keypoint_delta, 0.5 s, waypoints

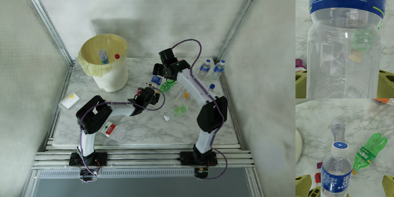R 100 728 603, -10 81 58, 97 20 -11, 83. L 35 861 553, 34 51 79, 92 -1 -39, 61. Camera 963, 1 86 51, 100 -1 0

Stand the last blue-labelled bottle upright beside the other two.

R494479505483478511488497515 L502479498472487519546491488
